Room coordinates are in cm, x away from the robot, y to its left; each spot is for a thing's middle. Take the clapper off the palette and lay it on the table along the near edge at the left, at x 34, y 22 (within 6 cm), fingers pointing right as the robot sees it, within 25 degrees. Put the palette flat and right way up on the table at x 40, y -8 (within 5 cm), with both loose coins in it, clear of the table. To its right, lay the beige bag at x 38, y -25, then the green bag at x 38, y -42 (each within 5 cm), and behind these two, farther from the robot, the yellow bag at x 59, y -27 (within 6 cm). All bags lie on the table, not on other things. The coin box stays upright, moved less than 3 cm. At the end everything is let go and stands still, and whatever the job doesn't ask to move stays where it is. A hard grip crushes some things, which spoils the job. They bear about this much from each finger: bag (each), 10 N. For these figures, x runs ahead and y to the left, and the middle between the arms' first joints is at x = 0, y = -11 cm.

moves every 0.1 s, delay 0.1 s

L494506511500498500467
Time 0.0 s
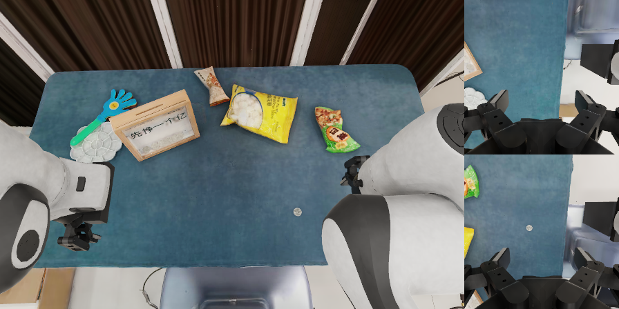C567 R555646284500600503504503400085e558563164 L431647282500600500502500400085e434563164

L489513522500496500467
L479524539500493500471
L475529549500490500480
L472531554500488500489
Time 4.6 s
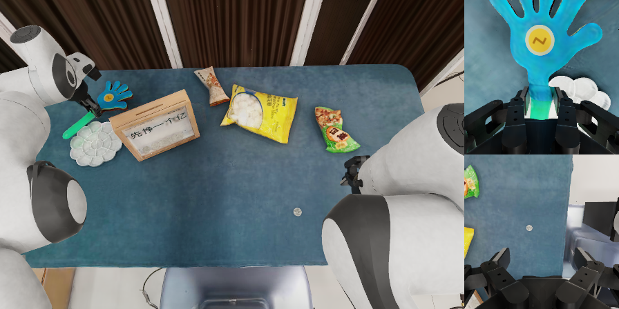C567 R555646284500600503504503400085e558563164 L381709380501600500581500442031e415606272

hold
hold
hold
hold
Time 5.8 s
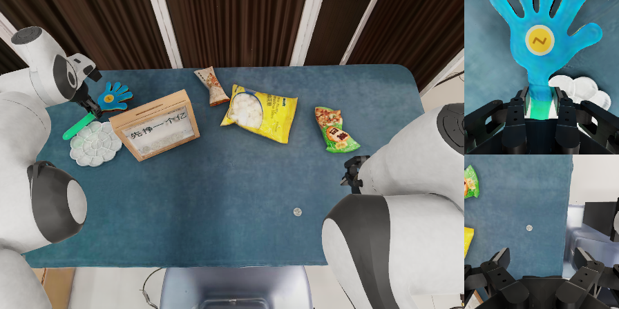C567 R555646284500600503504503400085e558563164 L381710379500600500581500441031e416604271

L486499457500509500490
L482499446501511500490
L483500439501513499490
L484501439501515499490
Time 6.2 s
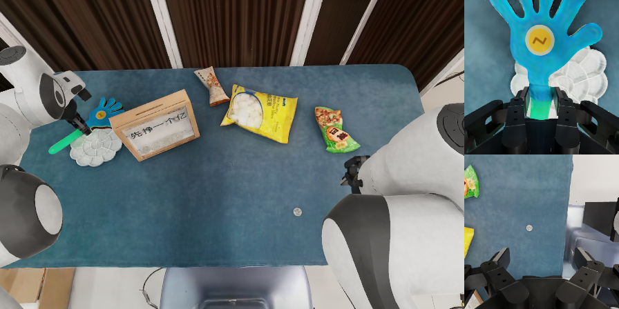C567 R555646284500600503504503400085e558563164 L375709361499600499572500431031e414592264

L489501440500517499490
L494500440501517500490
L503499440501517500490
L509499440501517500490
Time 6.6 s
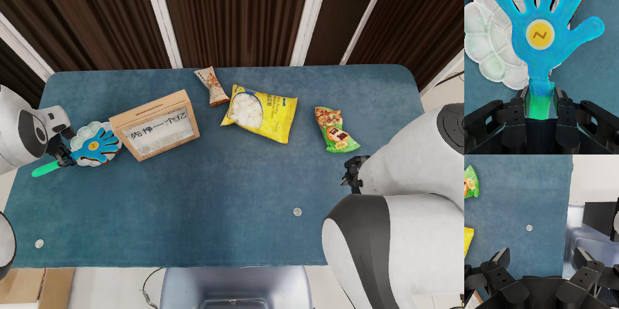C567 R555646284500600503504503400085e558563164 L370709336500600500553500415026e413578251

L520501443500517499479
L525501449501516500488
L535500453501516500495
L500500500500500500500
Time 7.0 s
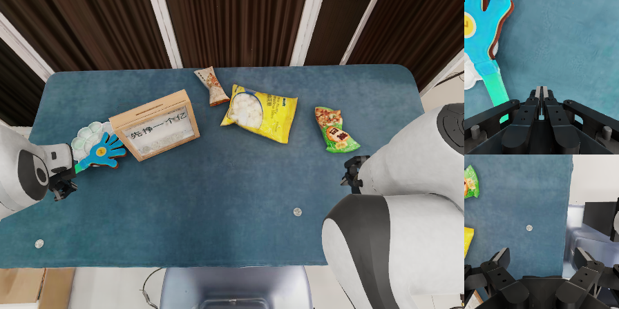C567 R555646284500600503504503400085e558563164 L378710313500600500530500405001e415568239

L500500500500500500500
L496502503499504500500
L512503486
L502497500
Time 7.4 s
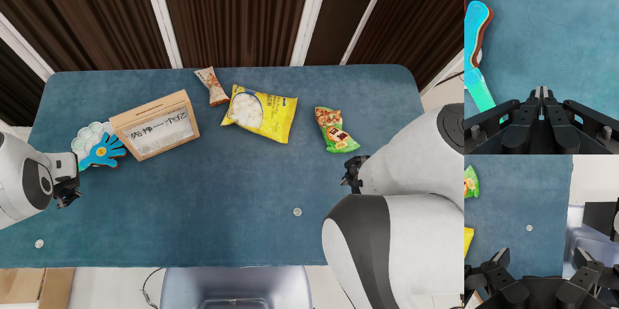C567 R555646284500600503504503400085e558563164 L381710310500600499528499404001e416566236

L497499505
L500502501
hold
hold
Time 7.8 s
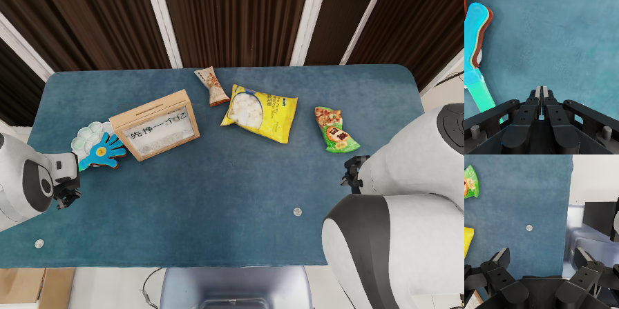C567 R555646284500600503504503400085e558563164 L381710310500600500528500404001e416566236

hold
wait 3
L498497514500495501540
L496493528500489501540
L494489549500480503540
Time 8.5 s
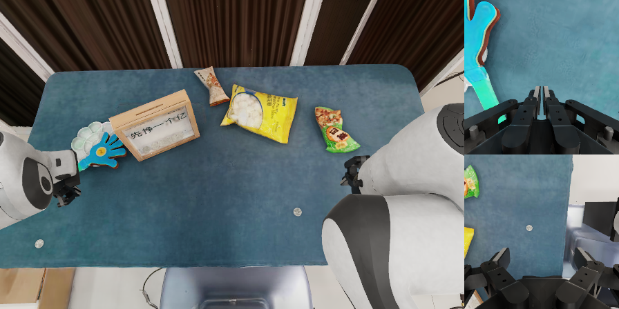C567 R555646284500600503504503400085e558563164 L380709313500600500533501406009e416567237

L493487557500472504538
L493489550500478504530
L494492537500486503521
L494496515500493502512
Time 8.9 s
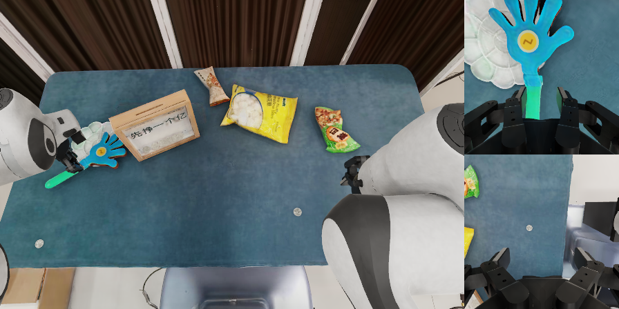C567 R555646284500600503504503400085e558563164 L378704335496600501561503421044e418572246

L497498503
L501500497
hold
hold
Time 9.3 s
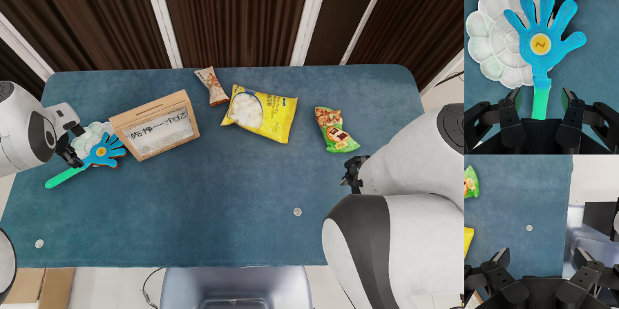C567 R555646284500600503504503400085e558563164 L377704337495600500564504423052e418573248

hold
hold
hold
hold
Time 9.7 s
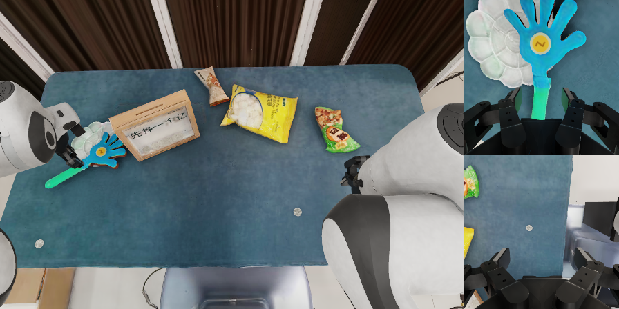C567 R555646284500600503504503400085e558563164 L377703337494600500564504423052e418574248

hold
L498513499501500499500
L496526497502501497500
L496535498501501497500
L498533502
L501520505
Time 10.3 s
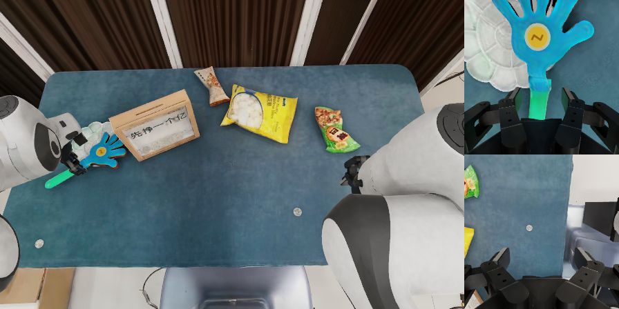C567 R555646284500600503504503400085e558563164 L376714335496600501564503423052e415577251

L501513504
L499505501501499500460
L500501501501500500460
L501500501500500499460
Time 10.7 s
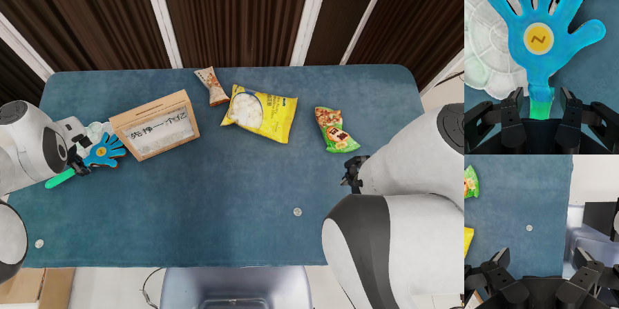C567 R555646284500600503504503400085e558563164 L376718336496600502564504423043e414580254

L501500500500500499461
L500500500500500499469
L500500501500500499469
L500489501500500500469
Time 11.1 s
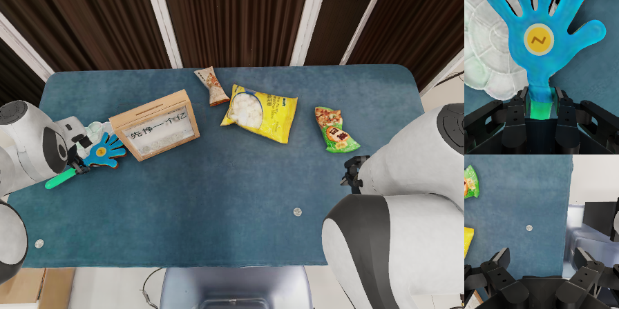C567 R555646284500600503504503400085e558563164 L376718336496600502564504423031e415580254

L501478501
L501470499
L500471497
L499486497
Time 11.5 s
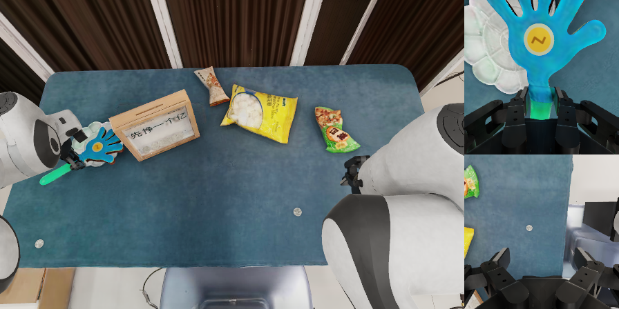C567 R555646284500600503504503400085e558563164 L376709337497600502564504423031e416576251

L499497499
L500504499
L500502500
hold
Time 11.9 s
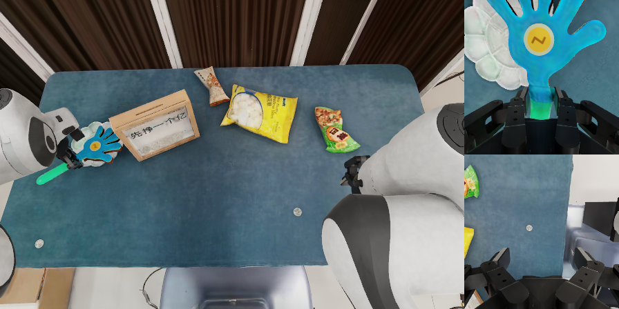C567 R555646284500600503504503400085e558563164 L376707336497600502564504423031e416575249

hold
hold
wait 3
L501501487500503500490
L502502474500506500490
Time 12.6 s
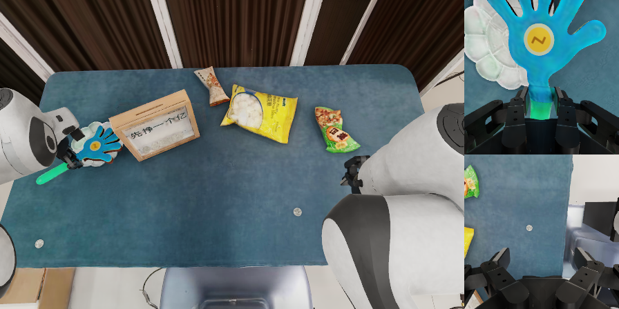C567 R555646284500600503504503400085e558563164 L376707336496600502563504423031e416574248

L509504454500513499490
L514504445500518500490
L526505442501521500490
L532504445501523500490
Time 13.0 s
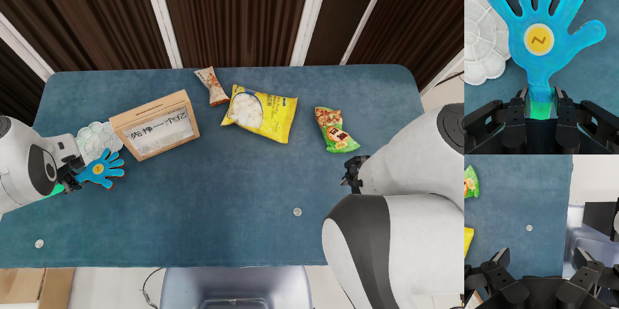C567 R555646284500600503504503400085e558563164 L381709317497600502545503411031e418568239

L540504450501523499490
L541503453501523500490
L542509457501521500490
L541514459500519501490
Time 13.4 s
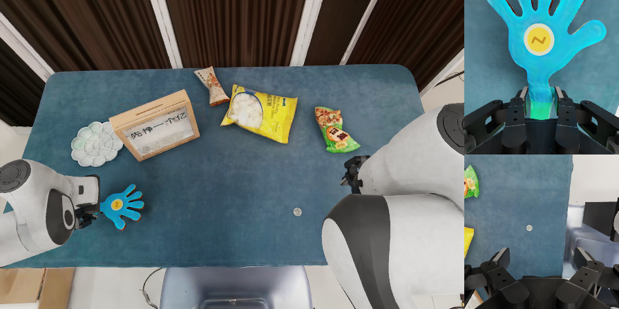C567 R555646284500600503504503400085e558563164 L397711296498600503512503401031e422561228

L526522475500513500490
L513525489501507500490
L500521500501503500490
L499516501
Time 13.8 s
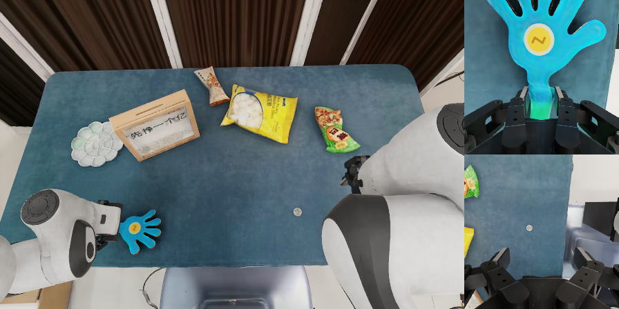C567 R555646284500600503504503400085e558563164 L407720286498600504496504400031e423561229

L499505502500500500521
L501503501499500500521
L500503501499500500521
L500501502500500500514
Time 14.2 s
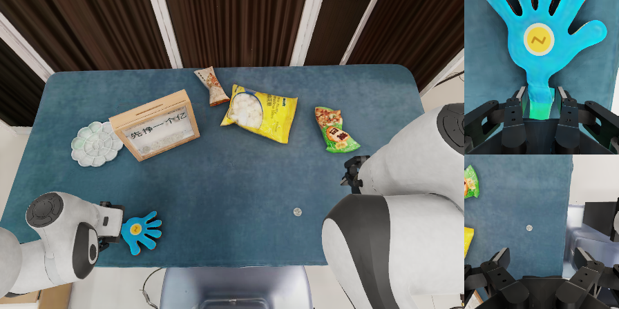C567 R555646284500600503504503400085e558563164 L407722286498600504495504400042e422563232

L499500501500500500505
hold
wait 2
L500488500
L500476500
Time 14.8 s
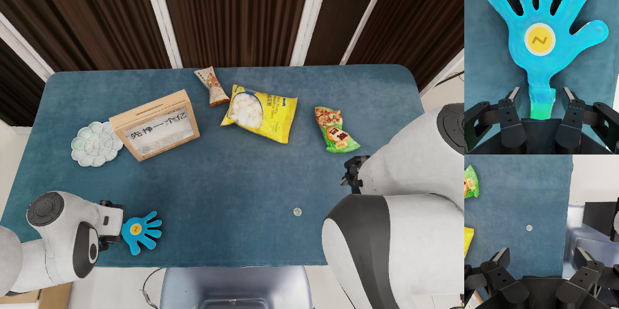C567 R555646284500600503504503400085e558563164 L407722287498600504495504400052e423563231

L495465498500500500488
L491465495500500500488
L471480492499500499492
L455491491
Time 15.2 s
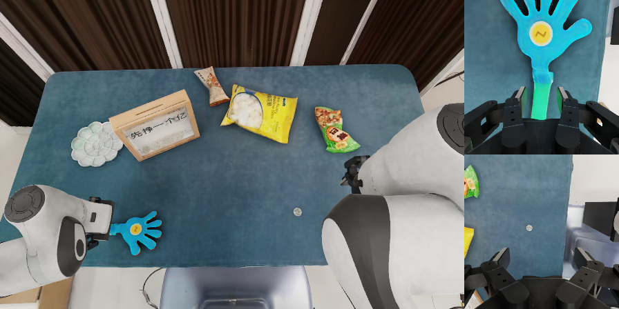C567 R555646284500600503504503400085e558563164 L403709286498600504495504400040e426558219

L441504490
L442508491
L444511491499500499500
L442511491
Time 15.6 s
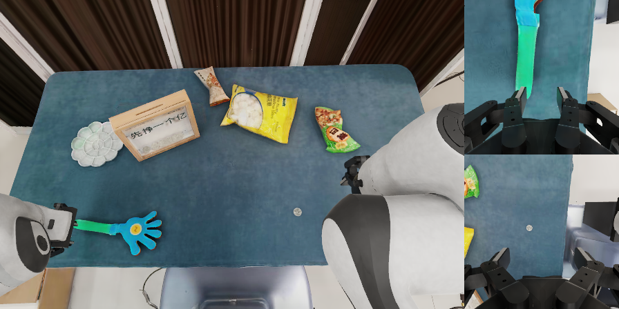C567 R555646284500600503504503400085e558563164 L380710281498600503495503400040e420559220

L442511491
L445511492499500499500
L459508495
L469505497
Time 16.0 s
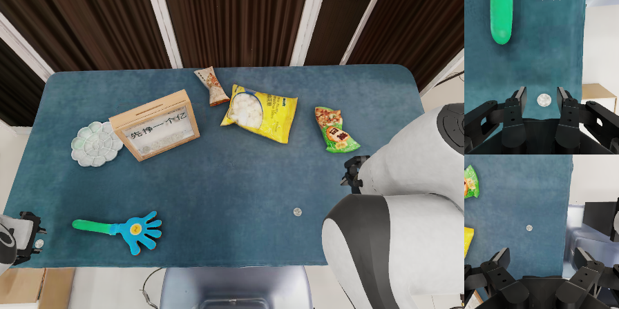C567 R555646284500600503504503400085e558563164 L356714277499600501495501400040e410563227

L488502500
L497502500
L502500502
L501500502
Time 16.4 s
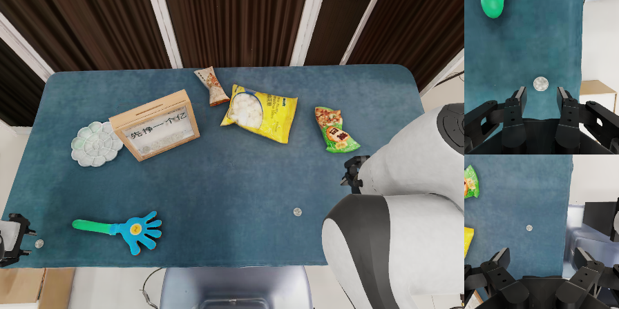C567 R555646284500600503504503400085e558563164 L351715277500600501495501400040e407565228

L501500501
hold
L501510501
L500519501
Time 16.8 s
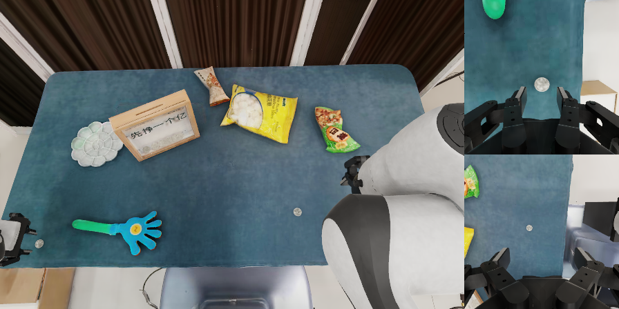C567 R555646284500600503504503400085e558563164 L351716277500600501495501400040e406566229

L499522501
L498516502
L499507501
L499506501
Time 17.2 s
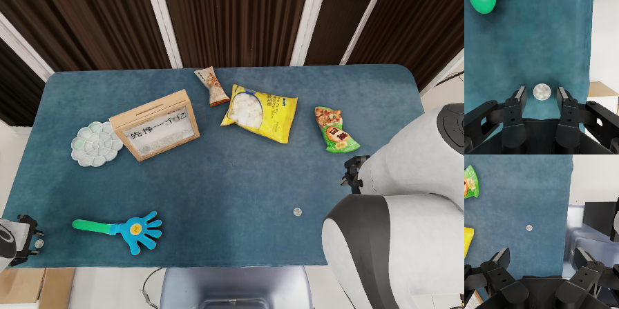C567 R555646284500600503504503400085e558563164 L351723277500600501495501400040e403569234

L499505500
L499503501
L499502501
L499502501
L499502501
L499502501
L499502501
L499502501
L499502501500500500460
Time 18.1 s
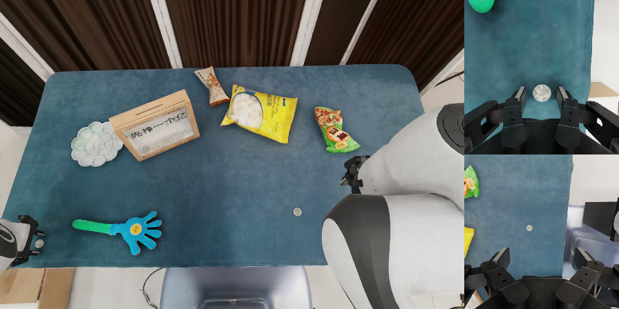C567 R555646284500600503504503400085e558563164 L351724277500600501495501400040e402570234

L499501501500500500460
L499502502500500500464
L500501504501501501473
L501501503500501501478
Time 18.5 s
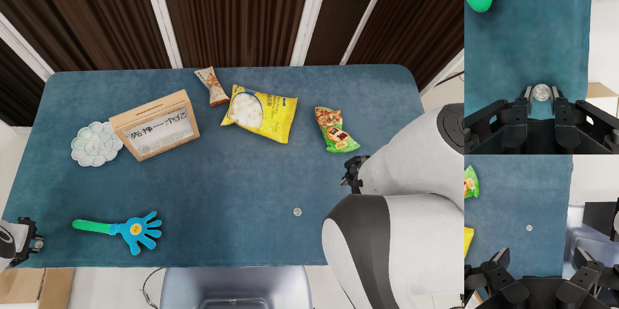C567 R555646284500600503504503400085e558563164 L351723277500600501495501400022e403569233

L501501500500500500478
L501492500500500500478
L501482499
L501474499
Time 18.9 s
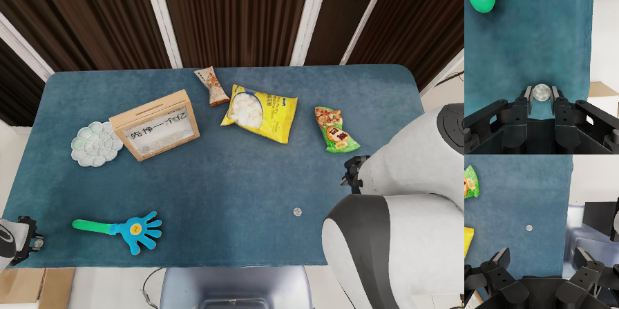C567 R555646284500600503504503400085e558563164 L351722277500600502495502400022e403569233

L501474498
L501488498
L500498498
L500502499
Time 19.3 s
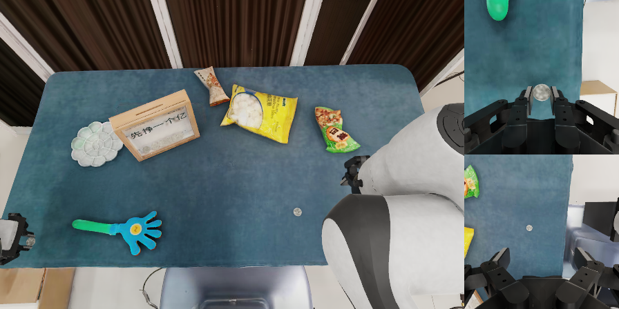C567 R555646284500600503504503400085e558563164 L351714277500600502495502400022e408564227

hold
hold
hold
hold
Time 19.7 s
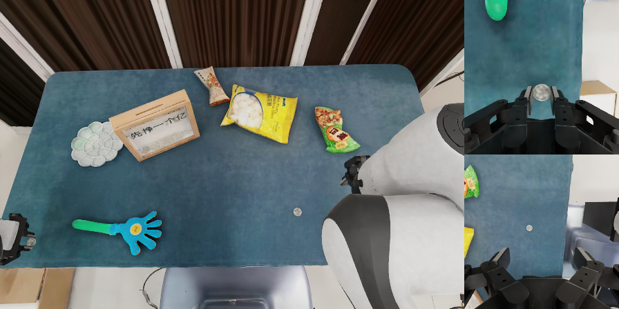C567 R555646284500600503504503400085e558563164 L351714277500600501495501400022e408565228

L503499511
L505498522
L509498541
L510498551
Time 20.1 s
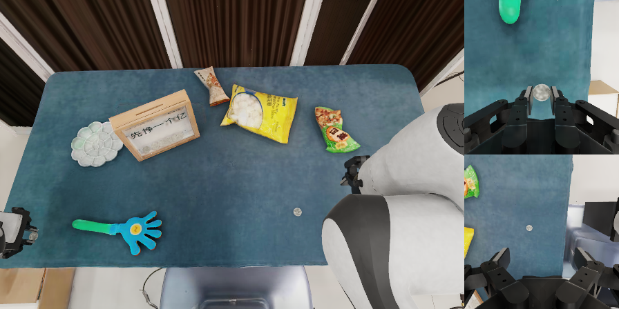C567 R555646284500600503504503400085e558563164 L353713283500600502495502400022e408565230

L511498558
L511497559
L510497558
L511497558
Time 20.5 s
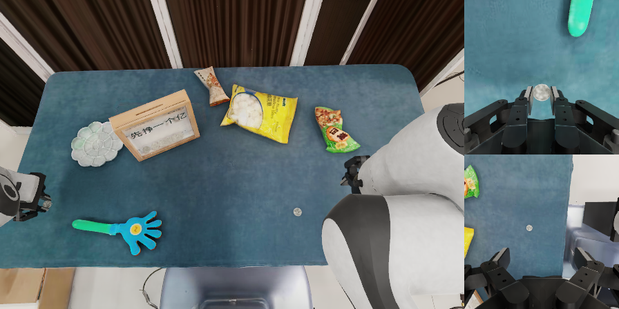C567 R555646284500600503504503400085e558563164 L358712307500600502495502400022e409570239

L511497558
L511497558
L510501558
L511504558
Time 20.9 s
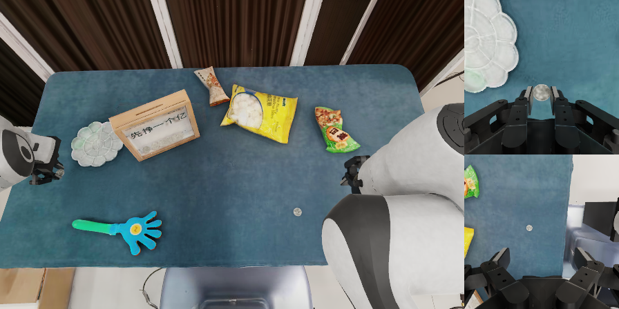C567 R555646284500600503504503400085e558563164 L363710331500600502495502400022e410577249

L508514546
L505520534
L500520515
L500515506
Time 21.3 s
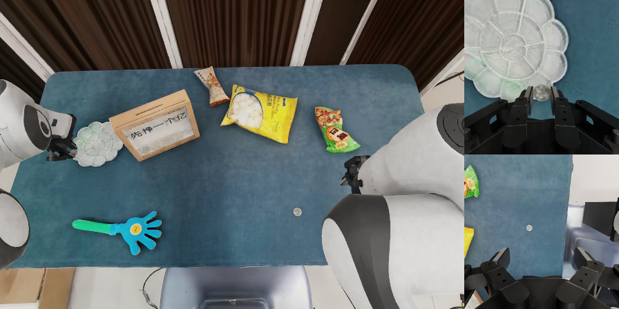C567 R555646284500600503504503400085e558563164 L367716348500600501495501400022e410586259

L500506500
L500502500
hold
hold
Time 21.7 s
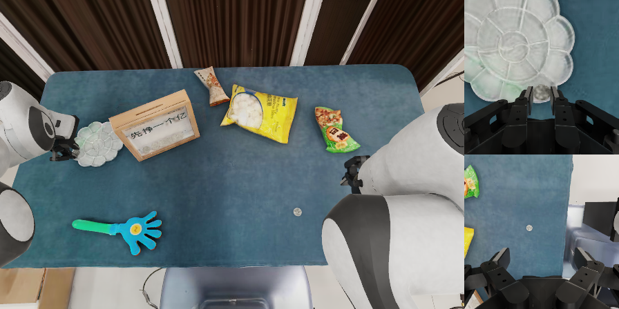C567 R555646284500600503504503400085e558563164 L366718348499600501495501400022e409589260

hold
hold
hold
L500500500500500500514
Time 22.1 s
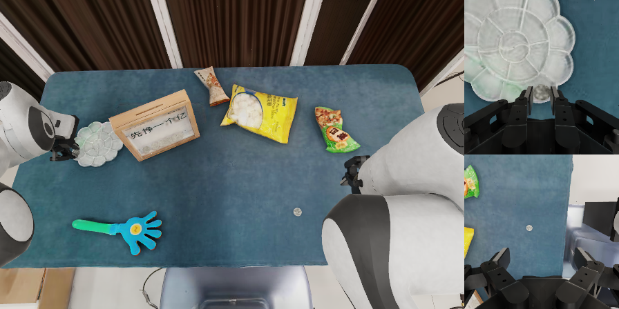C567 R555646284500600503504503400085e558563164 L367718349500600501495501400022e409589260

L500500500500500500514
L502492499500502500500
L503483497500504500494
L509478484500512500487
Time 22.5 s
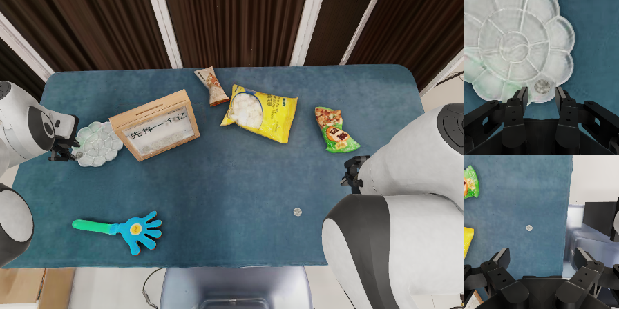C567 R555646284500600503504503400085e558563164 L367717349500600502493502400036e409587259

L514480472499519500490
L516489470500516500500
L513493478500512501500
L506497489500506501500
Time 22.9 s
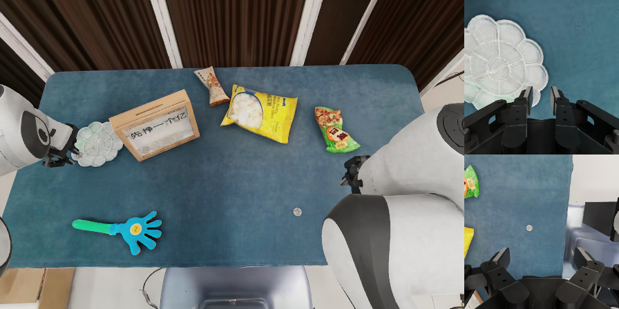C567 R555646284500600503504503400085e558563164 L372710340500600501471501404024e411579252

L502499496
hold
hold
hold
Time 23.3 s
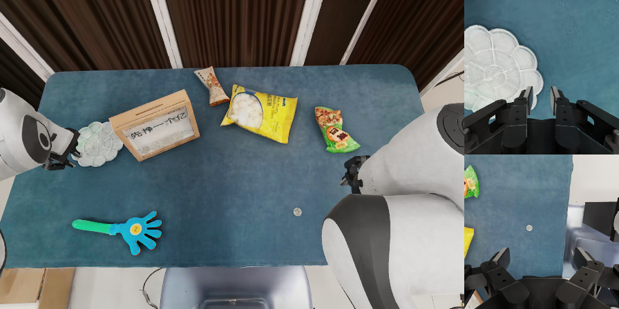C567 R555646284500600503504503400085e558563164 L373710338500600501468501405024e411578251

hold
L500511500
L500523500
L500529500
L500525501
L499513502
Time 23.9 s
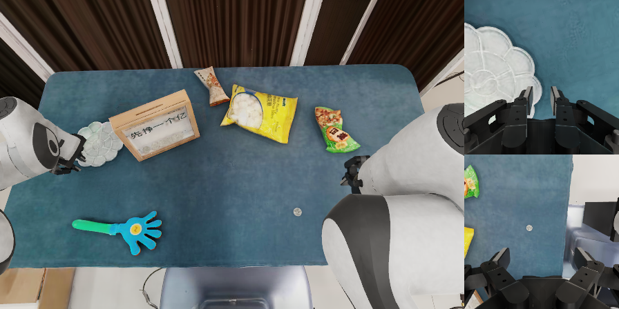C567 R555646284500600503504503400085e558563164 L373719338500600501468501405024e410581254

L499509502
L500505501500500500476
L500502500500500500476
L500499500500500500479
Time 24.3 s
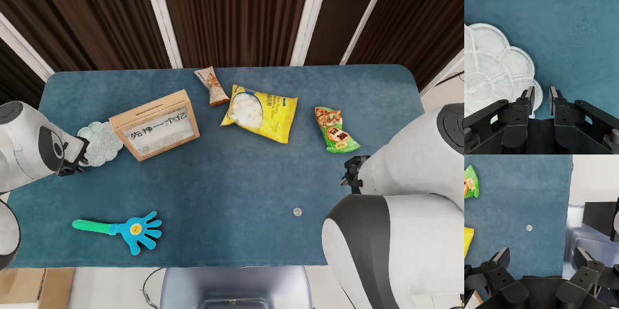C567 R555646284500600503504503400085e558563164 L373722338500600501468501405016e409584256

L500499500500500500489
L500499500500500500494
L500499500500500500494
L500489499500500500494
L500480499
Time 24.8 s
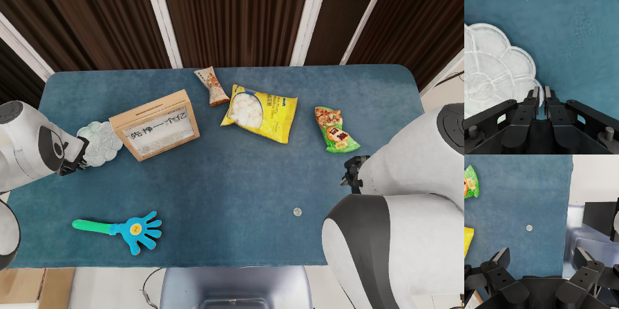C567 R555646284500600503504503400085e558563164 L373722338500600501468501405006e410583256

L500473499
L500475498
L500488498
L500498499
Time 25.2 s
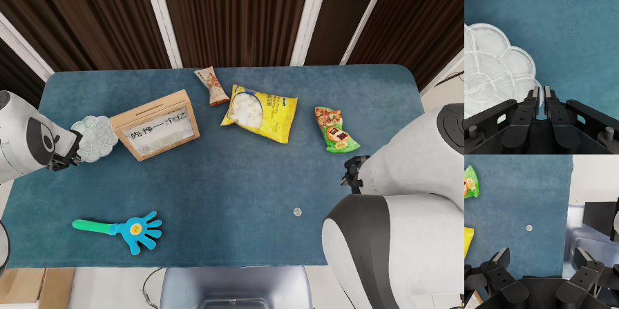C567 R555646284500600503504503400085e558563164 L373712338500600501468501405006e411579252

L500503500
L499502501
hold
hold
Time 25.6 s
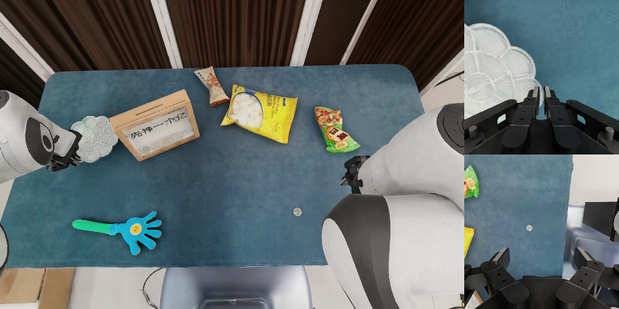C567 R555646284500600503504503400085e558563164 L373712338500600501468501405006e411578251

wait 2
L503497490
L506493480500502500494
L511491459500505500494
L514493447500508500494
L518498440501509500494
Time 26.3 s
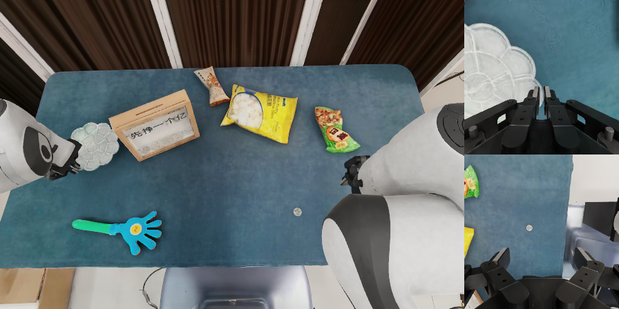C567 R555646284500600503504503400085e558563164 L376710327500600500463500407006e413573245

L520500442501509500494
L527500450501509500494
L533499457500509500494
L545499467501510500494
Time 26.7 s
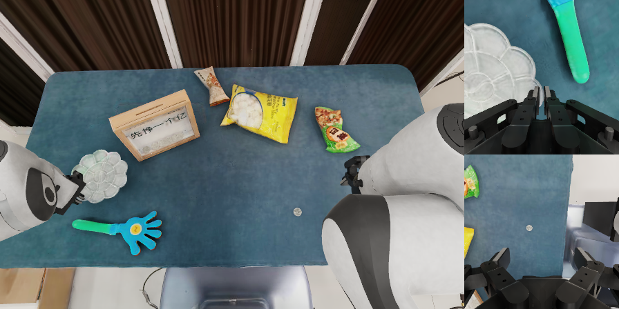C567 R555646284500600503504503400085e558563164 L385710305500600501451500413006e418564232

L552500470500511500494
L558500477501511500494
L559499482500511500494
L561499490500511500494
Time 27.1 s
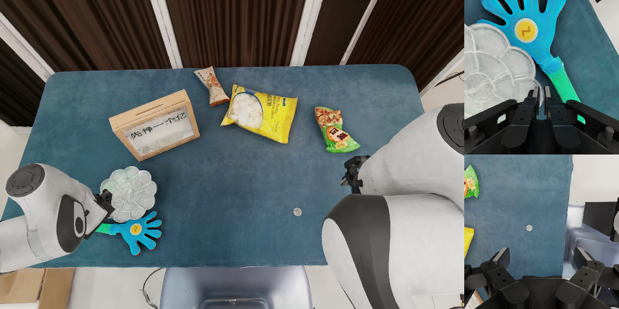C567 R555646284500600503504503400085e558563164 L407710294500600501437501422006e426559223

L562499492500511500494
L562500495501510500494
L561500493500510500494
L561501494500510500494
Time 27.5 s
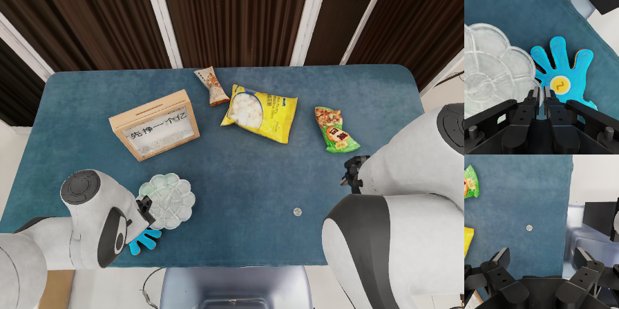C567 R555646284500600503504503400085e558563164 L433710291500600501425501434006e433558220

L561502494500509500494
L556510495500508500494
L550519497500507500494
L529526500500504500494
